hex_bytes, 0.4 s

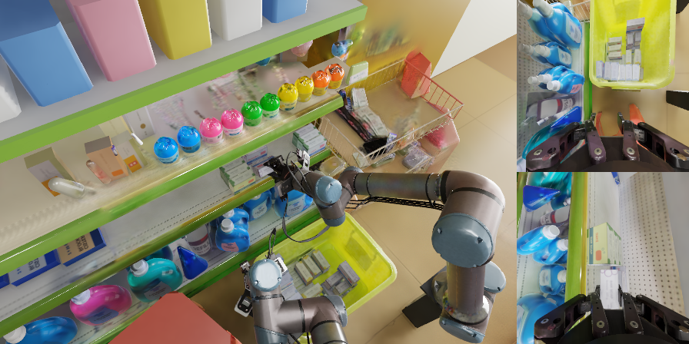R 40 975 718, -58 50 64, -25 -86 44, 34. L -22 1070 317, -14 97 21, 52 25 -81, 46. Camera 1584, 0 81 58, 100 0 0

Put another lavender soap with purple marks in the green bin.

7EA48C3F995690E65AFFF80080080080080080079B
